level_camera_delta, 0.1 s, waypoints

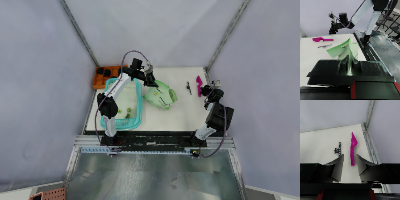R 441 841 578, 3 20 98, 99 12 -6, 44. L 31 667 492, 94 14 -32, -31 -10 -95, 9. Camera 970, -3 87 49, 100 3 0

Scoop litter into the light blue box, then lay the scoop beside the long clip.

R500499500500500500499 L500492497502501497491
